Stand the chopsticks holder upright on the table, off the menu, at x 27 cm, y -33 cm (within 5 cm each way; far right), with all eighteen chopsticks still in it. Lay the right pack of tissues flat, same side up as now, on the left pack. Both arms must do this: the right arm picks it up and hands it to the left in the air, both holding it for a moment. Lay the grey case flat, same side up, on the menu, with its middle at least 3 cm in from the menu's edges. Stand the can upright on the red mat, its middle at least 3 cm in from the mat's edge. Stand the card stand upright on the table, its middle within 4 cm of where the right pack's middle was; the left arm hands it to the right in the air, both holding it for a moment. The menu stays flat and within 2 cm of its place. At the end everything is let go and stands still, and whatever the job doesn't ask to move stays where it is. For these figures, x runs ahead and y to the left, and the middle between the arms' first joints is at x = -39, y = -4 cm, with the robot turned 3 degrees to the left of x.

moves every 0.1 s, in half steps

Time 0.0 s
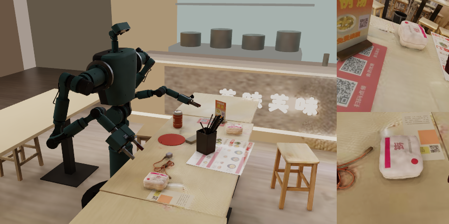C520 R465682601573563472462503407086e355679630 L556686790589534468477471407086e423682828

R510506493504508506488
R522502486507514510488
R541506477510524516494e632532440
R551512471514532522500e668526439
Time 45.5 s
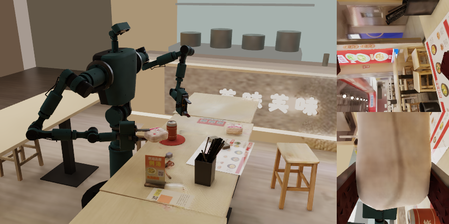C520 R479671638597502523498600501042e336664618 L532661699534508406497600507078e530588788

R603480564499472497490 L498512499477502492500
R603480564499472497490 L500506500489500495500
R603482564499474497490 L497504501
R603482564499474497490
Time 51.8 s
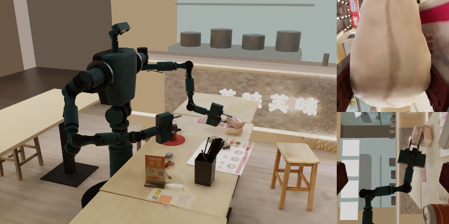C520 R517663657574501567499600500072e399655574 L606697751593521471480598507039e536616805

hold
hold
L500496500500500500514
L500494500500500500514
L500492500500500500527
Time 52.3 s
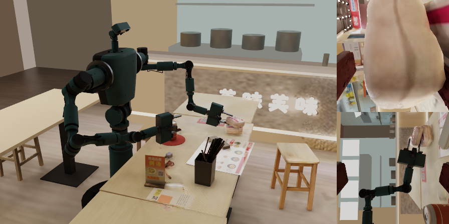C520 R517663657574501567499600500072e399655574 L606696750593521471480598507058e536615806

L500492500500500500515
L485496504500500500505
L471500511
L463502513
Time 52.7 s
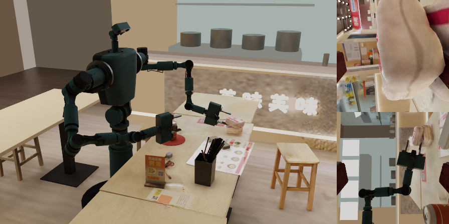C520 R517663657574501567499600500072e399655574 L601695751593521470480598506068e537615807

L463500513
L458490514
L455478516
L444460520
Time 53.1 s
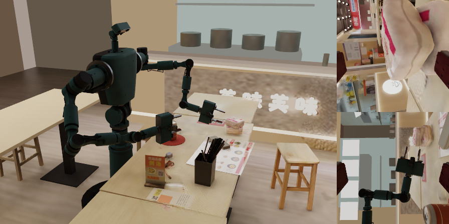C520 R517663657574501567499600500072e399655574 L591692754593521470480598507068e537613810

L434448522
L450456516
L468470512
L484486506
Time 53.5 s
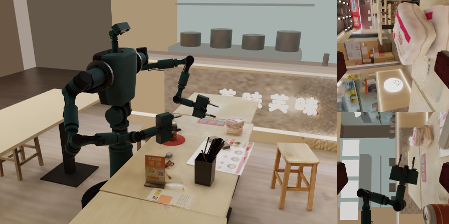C520 R517663657574501567499600500072e399655574 L582684757593521470480598506068e538609814

L495496502
hold
hold
hold
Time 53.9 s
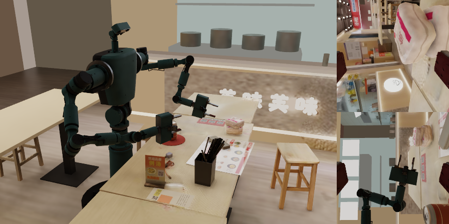C520 R517663657574501567499600500072e399655574 L582684757593521470480598506068e538609814

hold
hold
hold
hold
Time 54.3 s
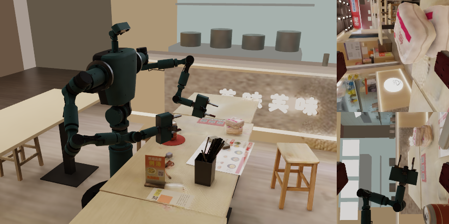C520 R517663657574501567499600500072e399655574 L582684757593521470480598506068e538609814

hold
hold
hold
hold
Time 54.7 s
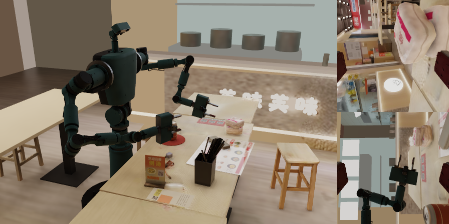C520 R517663657574501567499600500072e399655574 L582684757593521470480598506068e538609814

done
